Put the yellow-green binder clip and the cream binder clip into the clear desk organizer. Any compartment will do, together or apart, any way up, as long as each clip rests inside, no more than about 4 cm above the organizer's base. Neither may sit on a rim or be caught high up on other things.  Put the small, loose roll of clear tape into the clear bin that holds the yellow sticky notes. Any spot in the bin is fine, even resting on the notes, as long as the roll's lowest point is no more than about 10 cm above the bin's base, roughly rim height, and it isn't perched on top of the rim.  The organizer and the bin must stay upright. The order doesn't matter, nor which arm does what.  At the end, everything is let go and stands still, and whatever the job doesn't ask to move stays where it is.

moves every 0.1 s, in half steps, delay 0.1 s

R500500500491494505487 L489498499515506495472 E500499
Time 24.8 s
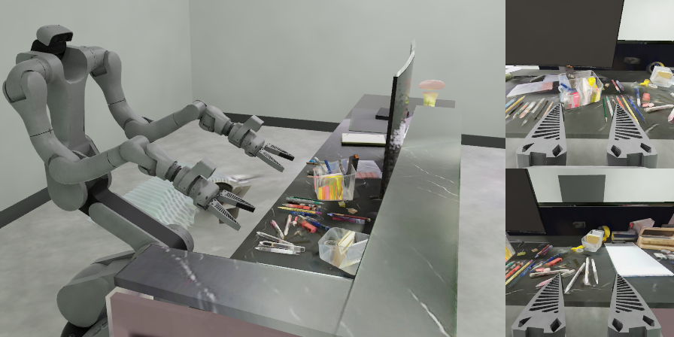C520 R497677631584546472468501405118e352654691 L534672737585543469466500406119e390653800 E500527

R498500501482490508487 L477496499528512491471
R497498497478488509481 L472500505535514491460
R499498496478488509487 L473500509537514490474
R497496492478488509481 L475498508537514490475
R496496493478488511487 L475498508537516492487
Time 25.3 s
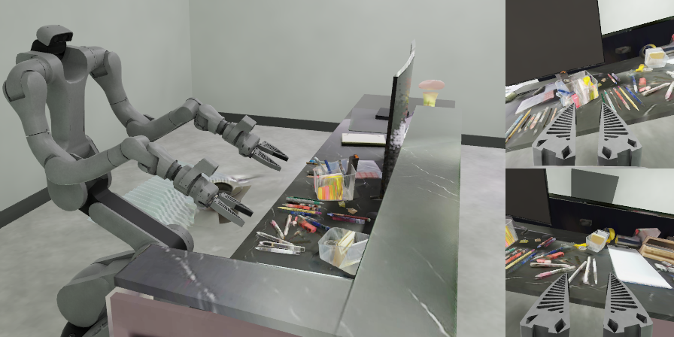C520 R497678632584548473478484404087e350654684 L528671736585544471457526414055e392651808 E500527

R497496492478488509481 L475496508535516493495
R498494494478488509487 L478490511535516493500
R496494495478488511489 L478492509535518493500
R496494493478488511495 L480488511535518493500
R494492494479488513500 L480488511535518493500
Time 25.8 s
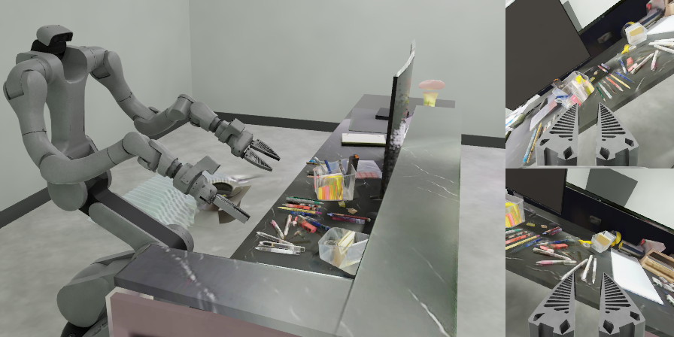C520 R496678632582551474492465407060e349653675 L520671735583549472446553435045e399644818 E500527

R492492494479486513500 L482486510535518493500
R493490492481488513500 L482486510534518495500
R493492492481488513500 L485482511534518495500
R492488496482486514500 L487480511534518495500
R490488495482488516500 L487478511534518495500e537438517
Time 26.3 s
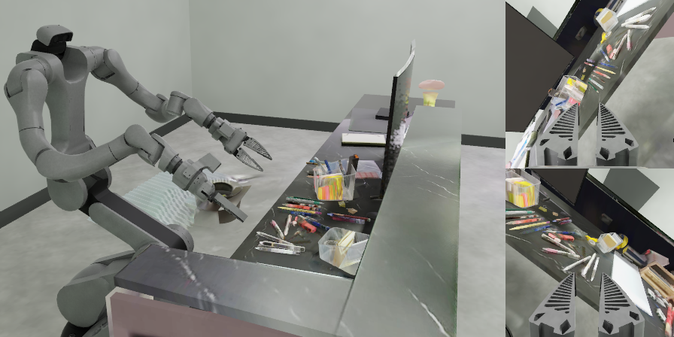C520 R494678634579557476509450414059e349649664 L512672735579555473438571466045e409630827 E500527

R489484491482488514500 L489474510532520494500e534436514
R487484494484486514500 L482482504531522498500
R487486494484486516500 L487478506533522498500
R487484494484488516500 L492468507532522496500
R487480494484488516500 L491468503530522496500e523436505
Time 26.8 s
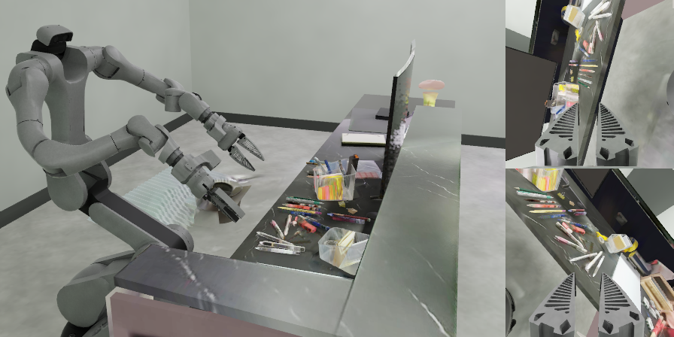C520 R490678636572566478529442424059e351642653 L505672736573563475435576502045e418613830 E500527

R486480496486486515500 L490468501528522497500e516446505
R486476496488486515500 L482484497528526501500
R484478497486486515500 L485480499528526501500
R482478497489486516500e512462473 L485478501528526501500
R483476499490486516500e513462475 L482480497528526501500
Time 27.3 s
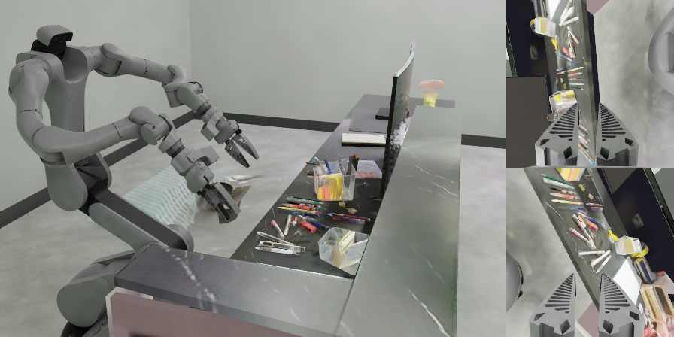C520 R485677638564574480549441436059e354631644 L500669736567571477438570536045e422599831 E500527

R482482508490484516500 L483482499528526503500
R483478506490482516500 L480482498527528506500
R483474506490482516500 L483484499525528506500
R482476504490484516500 L479490501525528506500e506436498
R481476506493484517500 L479492501525530506500e506430494
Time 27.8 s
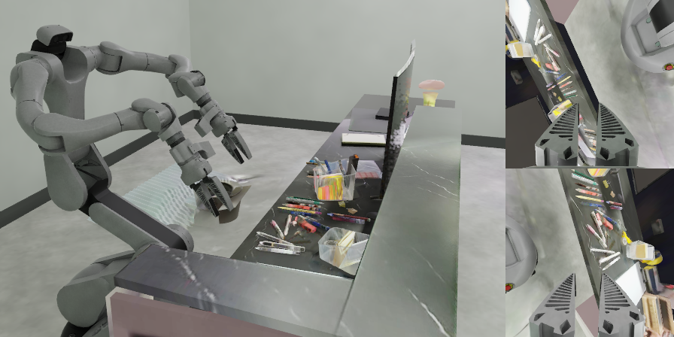C520 R478676641553583483567447448059e356621638 L492668736556580481447553566045e424587831 E500527

R479476507495482516500 L492468496524530503500
R479476507495482516500 L487478498523530507500
R475482508496484518500 L478490497521530512500
R476478510496484518500e511438482 L479492499521532512500e501444485
R474478511497482516500e508434480 L480490498521532512500e503438478
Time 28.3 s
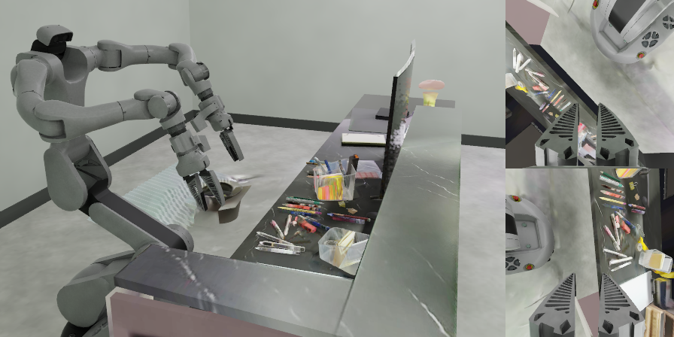C520 R471673644541591487582458460059e359613635 L487667736546588484463535586045e425576829 E500527

R481462506498482513500 L489472493518532509500
R472474511499482517500 L484482495518532511500
R468482517500482519500 L477494499517532513500
R466484519502482518500e510440492 L476494497515534514500e502450461
R474476517501484515500 L479494499513532515500e502446455
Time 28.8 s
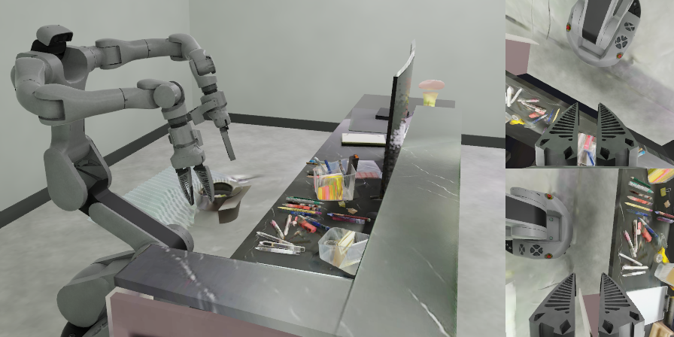C520 R460672649523597493594476476059e361599632 L480666736528595490489514598045e426565822 E500527

R486468509501488510500 L495474491509526510500
R483480512501488510500 L492486494509520508500
R495484504499492504500 L493498498506512504500
R496486506501494504500 L494500500504510505500e495466472
R488494508502494506500e504466499 L490500501504510507500e493460465
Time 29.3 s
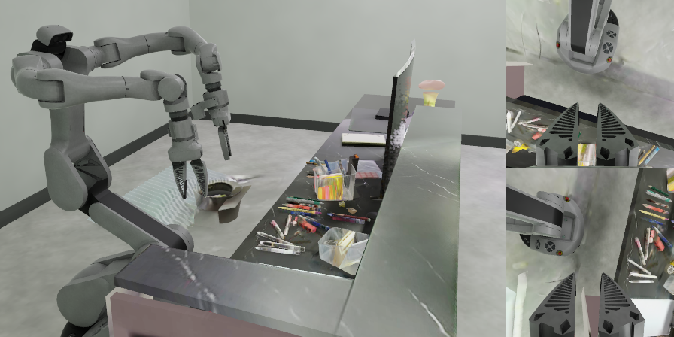C520 R455668652515599496598485485059e363589631 L477665736518598493507506600045e426558814 E500527

R491490505499494504500e504464501 L501480491503512501500
R499482504499496503500 L498488494503510503500
R496488506501496504500 L491498499504508505500
R489496506502494506500 L492500501506510504500e493472465
R489498506502494506500e503466501 L492500501504510505500e491466459
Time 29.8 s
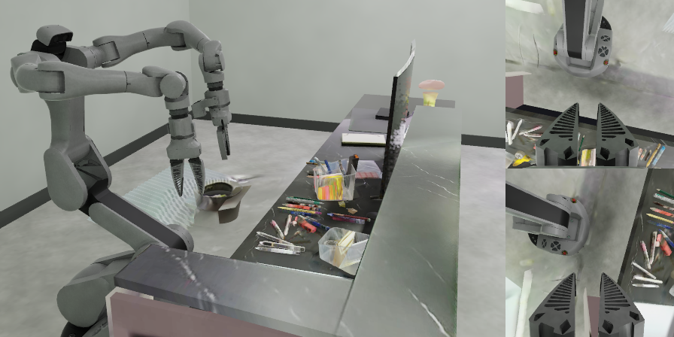C520 R452667653510599497599490489059e364584631 L475665736513599495515503599045e426553808 E500527

R495496504e503468501 L504484492
R513482500 L503490495
R504494501
hold
hold
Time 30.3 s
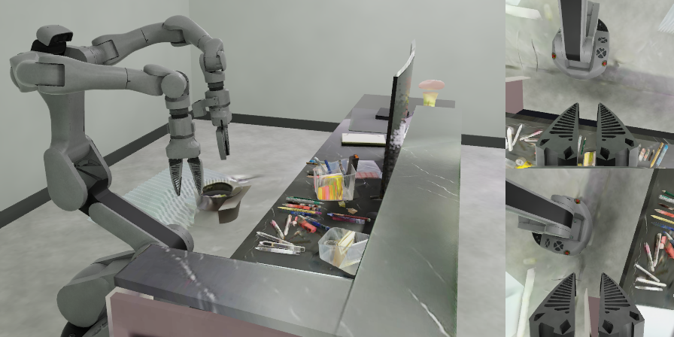C520 R451667654508600497599492491059e364580631 L475664736512599496518502598045e425549804 E500527

B505500500
B510500500
B515500500
B519500500
B521500500
B522500500
B522500500
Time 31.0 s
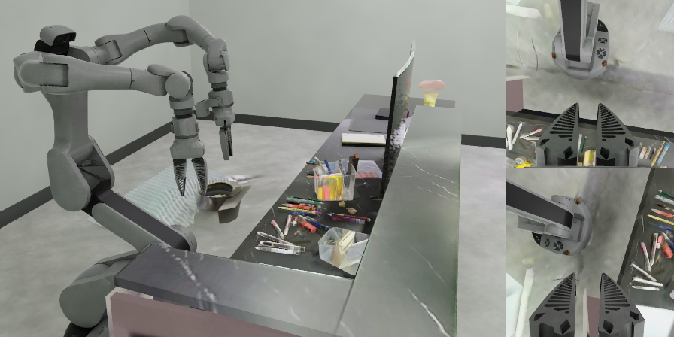C520 R455666653508600498599492491059e368580630 L478664734512599496518502598045e428549803 E500527

B522500500
B522500500
B522500500
B522500500
B522500500
